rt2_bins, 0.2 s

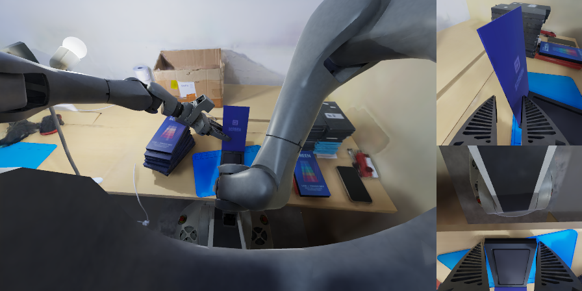R 93 -18 19, 47 -5 -88, 10 100 0, 106. L 329 -3 85, 19 -72 -67, -96 -29 4, 52. Base. Head 0 47. Camera -234 26 623, 68 0 -74, 1 -100 0

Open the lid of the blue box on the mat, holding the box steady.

0 128 128 128 128 128 128 38 129 124 120 124 150 147 129 128 128 128 128 128
